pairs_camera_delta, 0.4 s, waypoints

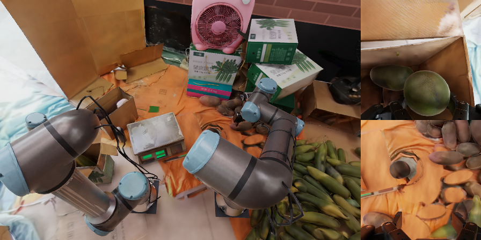R 345 25 1034, -2 54 84, 100 -3 5, 83. L -708 205 1001, -35 67 66, -94 -20 -29, 69. Camera 1211, 2 -54 -84

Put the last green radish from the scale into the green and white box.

R: position x=+0 y=+0 z=+0 grip=+1 | L: position x=-4 y=+7 z=+14 rotation rx=+0.0 ry=+1.3 rz=-0.9 grip=-36
